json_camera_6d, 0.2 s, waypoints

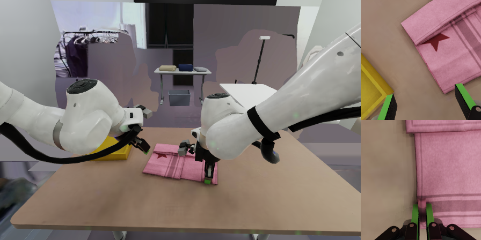R 109 234 604, -2 89 45, 20 -44 88, 12. L -173 115 629, 17 58 80, 85 33 -42, 87. Camera 498, 2 -89 -45
{"right": {"position": [0.109, 0.234, 0.604], "rotation": [-0.980, -0.103, 0.170, 0.198, -0.435, 0.878], "gripper": 0.012}, "left": {"position": [-0.173, 0.115, 0.629], "rotation": [0.507, -0.745, 0.434, 0.846, 0.333, -0.416], "gripper": 0.087}}

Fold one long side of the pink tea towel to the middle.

{"right": {"position": [0.110, 0.226, 0.600], "rotation": [-0.980, -0.103, 0.170, 0.198, -0.436, 0.878], "gripper": 0.000}, "left": {"position": [-0.173, 0.115, 0.629], "rotation": [0.507, -0.745, 0.434, 0.846, 0.333, -0.416], "gripper": 0.087}}
